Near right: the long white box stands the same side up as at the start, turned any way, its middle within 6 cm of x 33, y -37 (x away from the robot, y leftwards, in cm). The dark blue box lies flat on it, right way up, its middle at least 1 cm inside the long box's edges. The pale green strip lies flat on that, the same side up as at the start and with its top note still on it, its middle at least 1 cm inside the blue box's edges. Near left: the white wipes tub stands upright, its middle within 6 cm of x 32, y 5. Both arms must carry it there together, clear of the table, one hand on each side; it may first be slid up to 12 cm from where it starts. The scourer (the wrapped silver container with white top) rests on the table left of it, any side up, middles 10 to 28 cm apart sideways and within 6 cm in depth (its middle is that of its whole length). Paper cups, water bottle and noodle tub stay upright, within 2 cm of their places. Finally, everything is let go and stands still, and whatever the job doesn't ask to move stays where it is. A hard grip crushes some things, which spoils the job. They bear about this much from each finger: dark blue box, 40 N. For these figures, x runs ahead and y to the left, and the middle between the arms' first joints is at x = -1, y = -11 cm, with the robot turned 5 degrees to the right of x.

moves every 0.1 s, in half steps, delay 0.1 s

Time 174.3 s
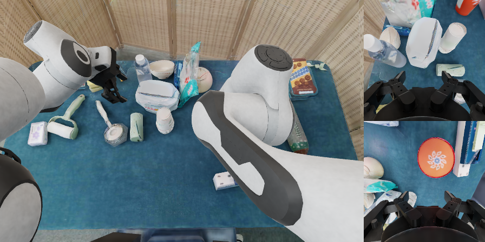C569 R526658310483599499514501401085e556543205 L453675351545589504509499400085e437557248

R438508575498508508500 L504498514
R438514582497508510500 L504500514
R433516591497510510500 L503502511
R445514579496508507500 L502504508
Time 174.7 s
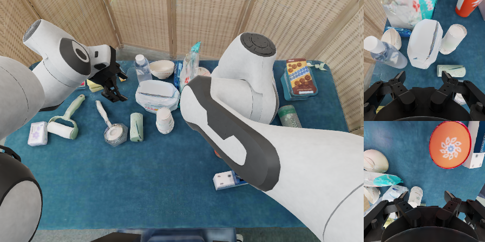C569 R517659319478598498512501401085e554546216 L453675352547588504509500400085e437557249

R447520583497508505500 L501504505
R447526587497506505500
R445528595497506505500
R454524582497506505500
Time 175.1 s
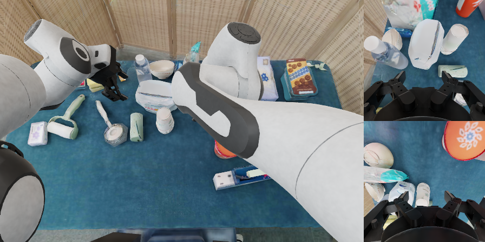C569 R511662329476597498511501401085e553550226 L453676353547588504508500400085e437558250

R457532586498506503500
R462534585499506502500
R465534584
R469532581
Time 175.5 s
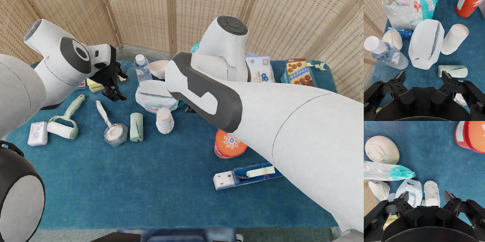C569 R506667338474596497510500401085e551555235 L453675353547588504508500400085e437558250

R478524566
R482520559
R488516553
R491514548
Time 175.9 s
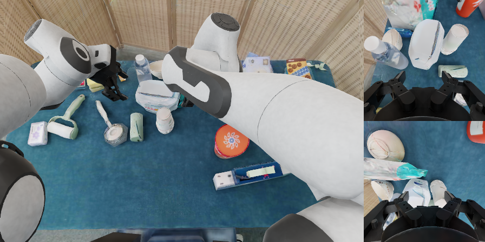C569 R503671344472596498510500400085e550560241 L453675353547588504508500400085e437558250

R493512544
R495512541
R495512536499502495500
R496510535499502495500
